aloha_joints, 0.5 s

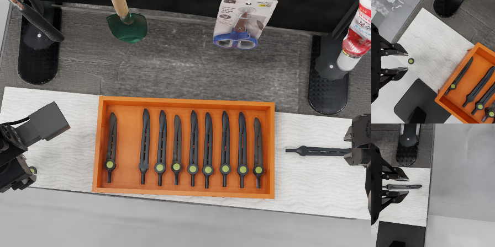R joints -35 -41 56 -80 -150 -26 -69, 468 -309 65, 6 -1 -100, -100 -6 -6, 26. L joints -56 50 -83 -96 55 72 -8, 376 280 61, 0 0 -100, -79 -61 0, 30. Camera 298 -21 950, 21 2 -98, 9 -100 0
[-0.971, 0.869, -1.448, -1.676, 0.956, 1.253, -0.139, 0.28, -0.611, -0.716, 0.981, -1.388, -2.611, -0.460, -1.205, 0.25]

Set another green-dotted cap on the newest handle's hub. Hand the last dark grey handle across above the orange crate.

[-0.936, 0.820, -1.487, -1.572, 0.900, 1.165, -0.162, 0.29, -0.637, -0.635, 1.009, -1.202, -2.625, -0.377, -1.170, 0.24]
